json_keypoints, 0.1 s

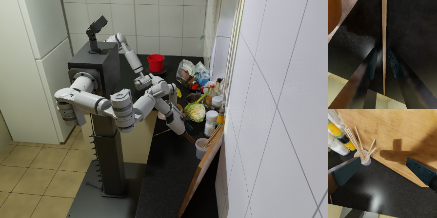R 545 -253 287, 64 10 -76, 15 -99 0, 94. L 420 144 14, 0 1 -100, 60 -80 -1, 22. Camera 514 -1314 1165, -9 82 -56, 99 10 0
{"right": {"points": [467.9, -264.2, 378.9, 536.0, -196.3, 287.3, 553.2, -308.8, 287.4]}, "left": {"points": [420.7, 143.5, 133.6, 432.9, 127.4, 13.4, 407.5, 160.9, 13.7]}}

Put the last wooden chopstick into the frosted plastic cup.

{"right": {"points": [467.8, -263.2, 376.9, 534.9, -194.8, 285.0, 552.7, -307.4, 284.9]}, "left": {"points": [420.5, 143.7, 133.5, 426.2, 136.5, 13.4, 414.0, 152.3, 13.5]}}
